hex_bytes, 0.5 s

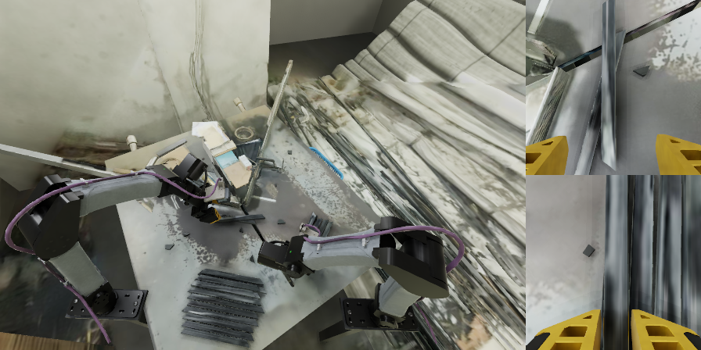R 131 774 294, 22 82 53, 89 5 -45, 15. L -143 709 415, 56 83 3, 8 -2 -100, 53. Camera 804, 1 78 62, 100 -1 0

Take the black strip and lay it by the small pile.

7FC8108127F68047F597F7797DD8C07F27FE813A6D
